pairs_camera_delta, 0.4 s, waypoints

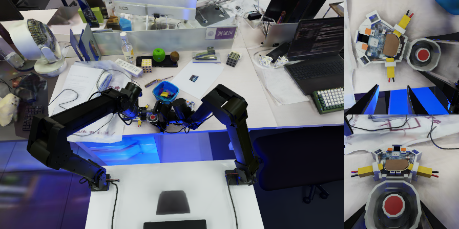R -92 18 945, -86 3 51, 27 -83 50, 62. L -162 13 867, 9 25 96, 100 -1 -10, 34. Camera 830, -2 -52 -85

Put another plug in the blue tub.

R: position x=+4 y=+5 z=+5 rotation rx=-0.8 ry=+1.4 rz=-0.3 grip=-40 | L: position x=-8 y=+29 z=+42 rotation rx=+2.7 ry=-5.4 rz=-2.4 grip=-1
